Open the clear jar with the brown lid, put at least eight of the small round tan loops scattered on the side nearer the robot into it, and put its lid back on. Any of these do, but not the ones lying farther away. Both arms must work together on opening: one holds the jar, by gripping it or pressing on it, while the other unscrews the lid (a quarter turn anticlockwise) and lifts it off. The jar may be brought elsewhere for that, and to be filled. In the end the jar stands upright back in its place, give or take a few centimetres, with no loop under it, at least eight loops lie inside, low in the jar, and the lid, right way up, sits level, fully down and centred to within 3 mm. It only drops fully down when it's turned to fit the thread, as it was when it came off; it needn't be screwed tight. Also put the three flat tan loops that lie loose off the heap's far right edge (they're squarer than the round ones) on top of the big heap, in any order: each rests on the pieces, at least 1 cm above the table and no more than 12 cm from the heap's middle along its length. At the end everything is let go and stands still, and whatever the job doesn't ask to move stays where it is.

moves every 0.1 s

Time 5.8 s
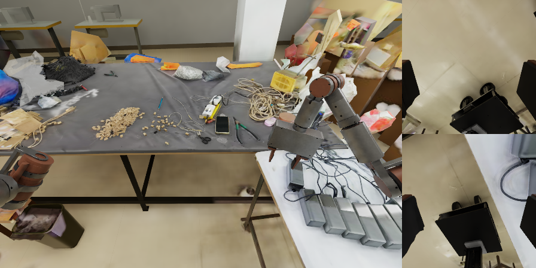C540 R568633368488599494592509463072e622604327 L316633310499600500563501578072e377606319 E500539

R470500508496518492500e471480516
R472499508497519490500e470478516
R475498508499520489500e471476514
R477497509502520488500e472475513
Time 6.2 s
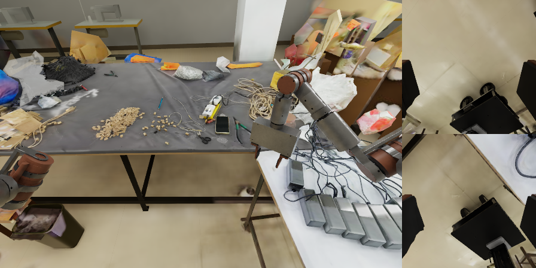C540 R558634370500600492579495439072e611597333 L316633310499600500563501578072e377606319 E500539

R481495510504519487500e472474511
R485493511505519487500e473473510
R488492512507519488500e476474508
R492491512509517489500e478475506
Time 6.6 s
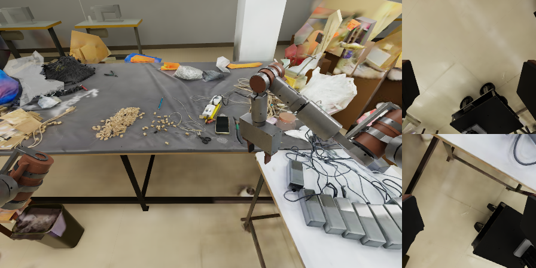C540 R551631375520598499552489415072e598584337 L316633310499600500563501578072e377606319 E500539

R495490512509516490500e480477504
R497489512509514490500e481478503
R498490511509512492500e484481502
R499491509508510494500e488485501
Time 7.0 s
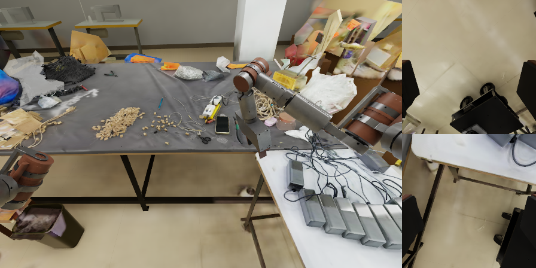C540 R550628380533594506531495405072e591576338 L316633310499600500563501578072e377606319 E500539

R500492507506507495500e491489501
R500495504503504497500e495493500
R500498502e499498500
hold
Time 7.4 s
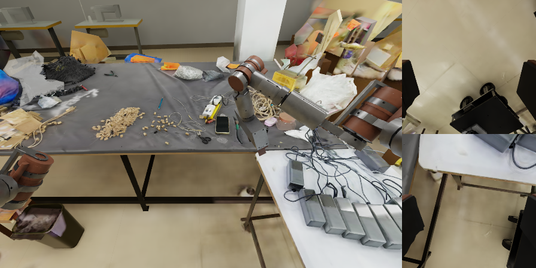C540 R550626382537593508526498403072e589573338 L316633310499600500563501578072e377606319 E500539

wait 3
B505501498
B510501495
B514501493
B518502492
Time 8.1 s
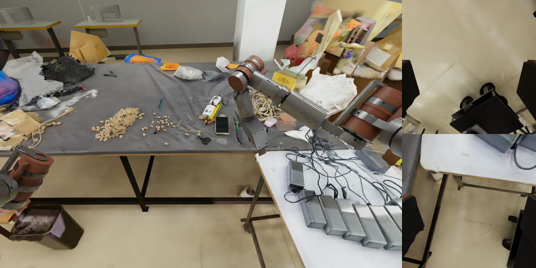C540 R550626382537593508526498403072e589573338 L316633311499600500563501578072e377606320 E500539

B519502492
B519502491
B519502491
B519502491
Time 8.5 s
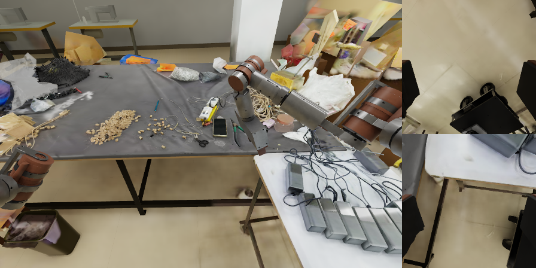C541 R551629380537593508525498403072e590577336 L317636310499600500563501578072e378610319 E500539

B519502491
B520502491
B520502491
B520502491
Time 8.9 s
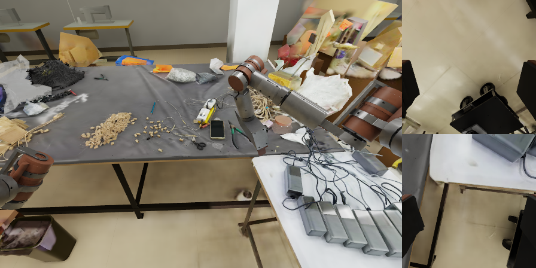C540 R552626382537593508526498403072e591574338 L318633311499600500563501578072e379607320 E500539

B519502491
B519502491
B519503491
B519503491
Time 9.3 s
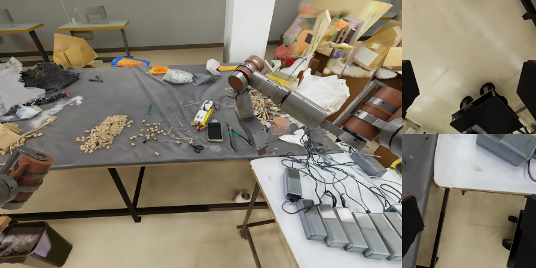C540 R552630382537593508525498403072e590577338 L318637312499600500563501578072e379610321 E500539

B519503491
B519502490
B519502490
B519502491
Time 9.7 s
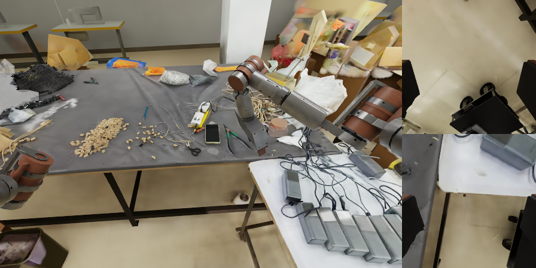C541 R553627381537593509526498404072e592574337 L320633308499600500562501578072e381607317 E500539

B519502491
B519502491
B519502491
B519502491
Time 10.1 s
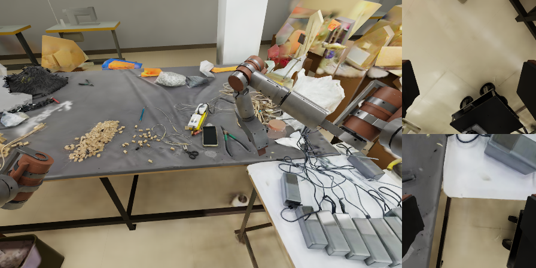C540 R553626381537593508526498403072e592573337 L320632310499600500563501578072e381606319 E500539

B520502491
B520502491
B520502491
B519501491
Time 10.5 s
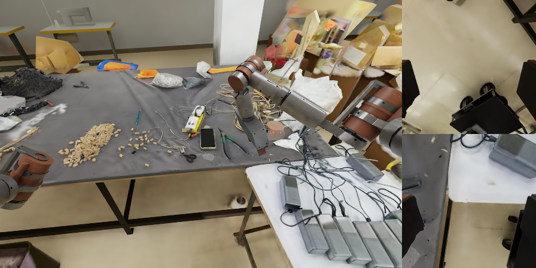C540 R553627381537593508524498403072e591574336 L318633314499600500564501577072e379607322 E500539

B519501491
B519501491
B519501490
B519501490
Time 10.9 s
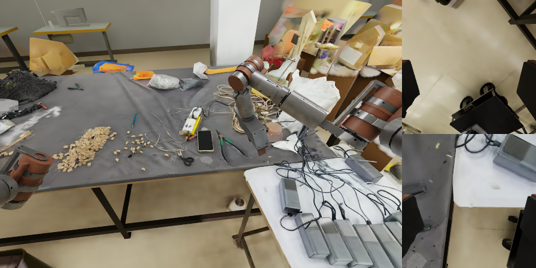C540 R551624380537593508524498403072e589571336 L316631313499600500564501577072e377604321 E500539

B519501491
B519500491
B520500491
B520500491
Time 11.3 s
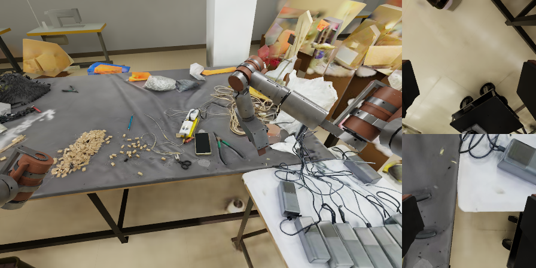C541 R552628378537593508524498403072e590575334 L317635311499600500564501577072e378608319 E500539

B520500491
B520501491
B519501491
B519501491
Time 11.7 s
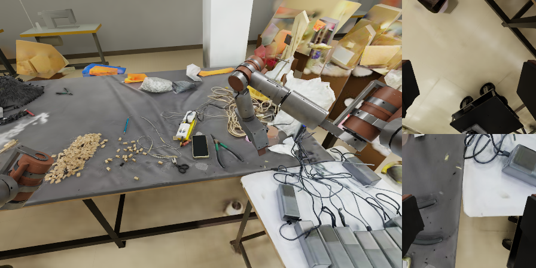C541 R557631377537593508524498403072e596578333 L323637309499600500564501577072e384611317 E500539

B519500491
B519500491
B520500491
B520500491
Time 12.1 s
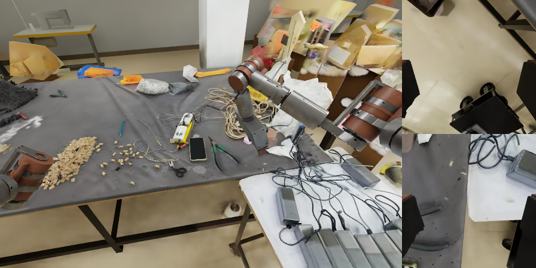C540 R551629381537593508525498403072e590576337 L317636311499600500563501578072e378609319 E500539

B520501490
B520501490
B519501490
B519500491
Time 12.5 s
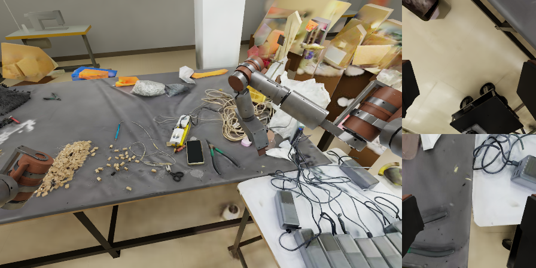C539 R549625383537593508525498403072e588572338 L315632314499600500563501577072e376605322 E500539

B519500491
B519500491
B520500491
B520501491
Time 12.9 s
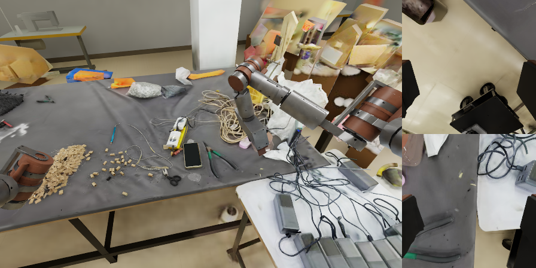C540 R552627382537593508525498403072e590574338 L317633312499600500563501577072e378607321 E500539

B520501491
B519501491
B519500491
B519500491
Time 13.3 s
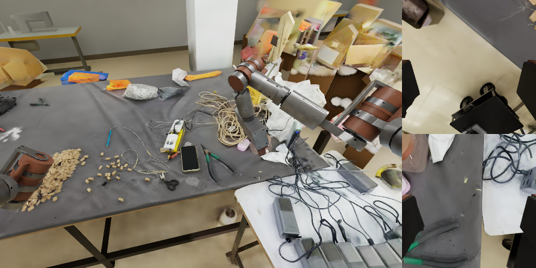C540 R555627383537593508524498403072e593574338 L320633316499600500564501577072e381607324 E500539

B519500491
B520501491
B520501491
B520501491
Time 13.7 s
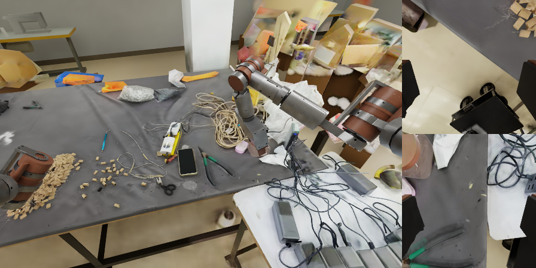C540 R553628382537593508526498403072e592576338 L319635310499600500562501578072e380609319 E500539

B520500491
B519500491
B519500490
B519501490
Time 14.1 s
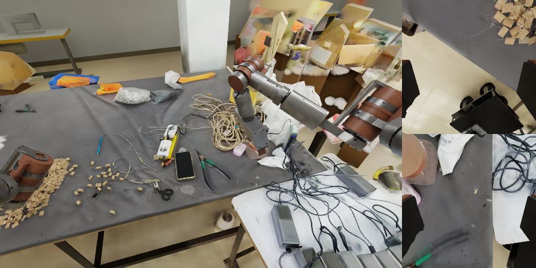C541 R548630380537593508525498403072e587577336 L314636311499600500563501577072e375610320 E500539

B519501491
B520501491
B520500491
B520500491
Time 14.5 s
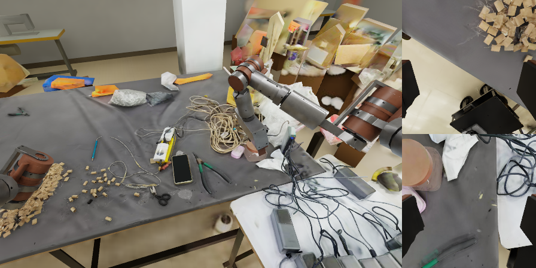C540 R551629381537593507524498403072e589577336 L316636315499600500564501577072e377610322 E500539

B520500491
B519501491
B519501491
B519501491
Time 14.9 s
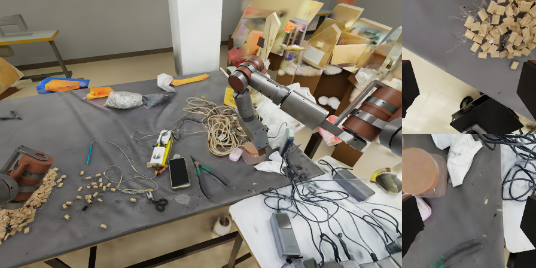C541 R554627384537593508525498403072e593574339 L320633315499600500563501577072e381607323 E500539

B519500491
B520500490
B520500490
B520501491
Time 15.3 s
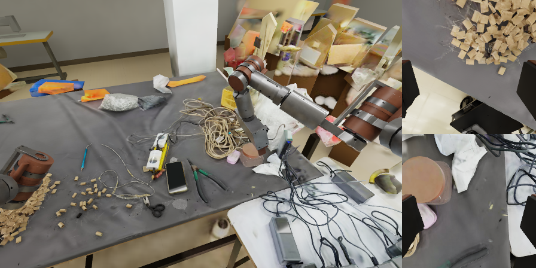C539 R551626383537593508525498403072e589574339 L317633314499600500563501577072e378607322 E500539

B520501491
B519501491
B519501491
B519500491
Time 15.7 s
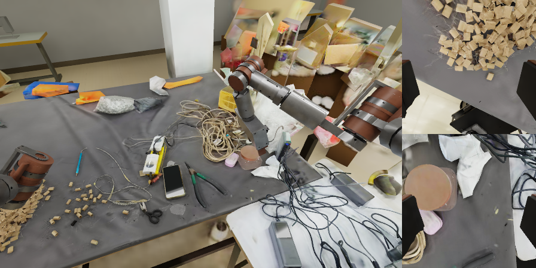C540 R551626381537593507524498403072e589574337 L316633315499600500564501577072e377607323 E500539

B519500491
B520500491
B520501491
B520501491
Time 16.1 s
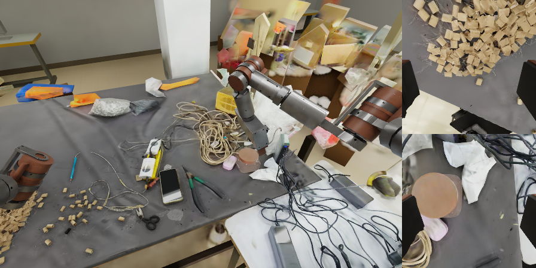C540 R551628383537593508525498403072e590575339 L317634314499600500563501577072e378608322 E500539

B520501491
B520501491
B519501490
B519500490
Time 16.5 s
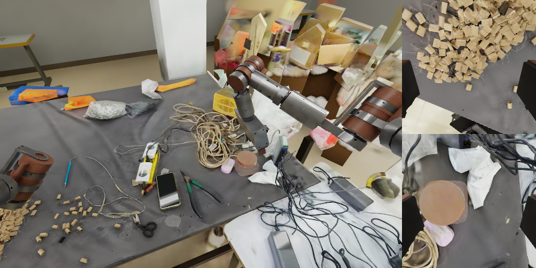C540 R551629384537593508525498403072e590577340 L317636315499600500563501577072e378610323 E500539

B519500491
B519500491
B520501491
B520501491
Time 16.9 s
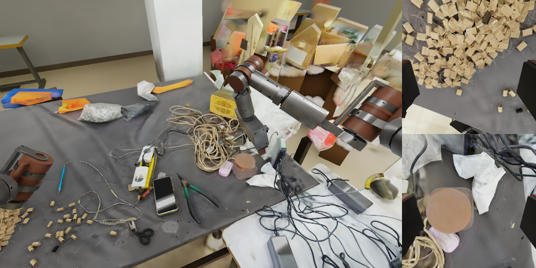C540 R552629377537593508525498403072e591576332 L318636307499600500563501577072e379609315 E500539

B520501491
B520501491
B519501491
B519501491
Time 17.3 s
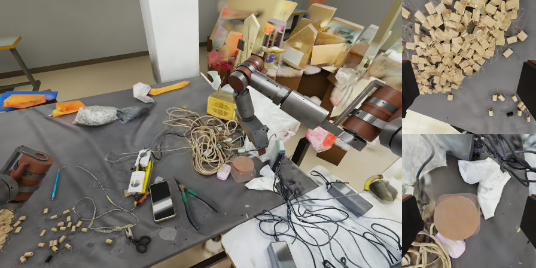C540 R551632383537593508525498403072e589580339 L317639313499600500563501578072e378613322 E500539

B519500491
B520500490
B520500491
B520501491
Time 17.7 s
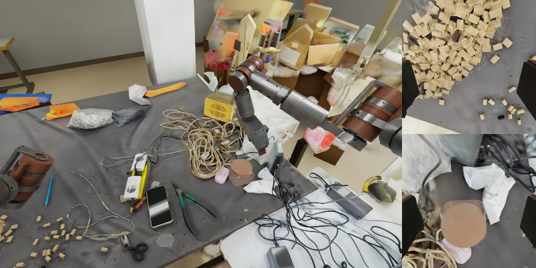C541 R552628380537593508526498403072e591575336 L319635308499600500562501578072e380608317 E500539

B520501491
B519501491
B519501491
B519501490
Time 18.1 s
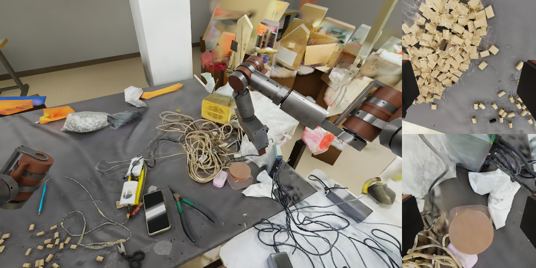C540 R552628382537593508525498403072e591576338 L318635312499600500563501578072e379609320 E500539

B515500493
B510500495
B505500497
hold
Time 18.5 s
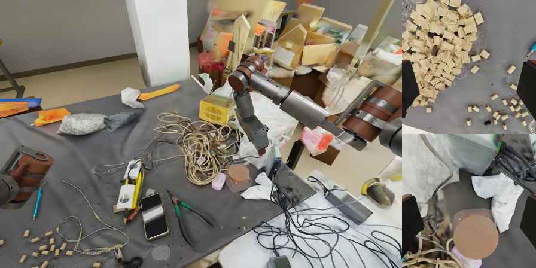C540 R552627377537593508525498403072e591575333 L318634307499600500563501578072e379608316 E500539

hold
hold
hold
L500500500500500500463
L500499500500500500463
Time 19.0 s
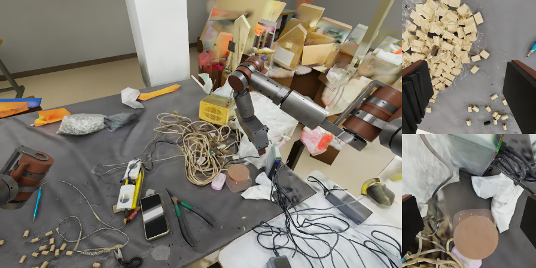C540 R552627377537593508525498403072e591575333 L318634307499600500563501578045e380607316 E500539

L500499500500500500484e505490507
Le506490507
hold
hold
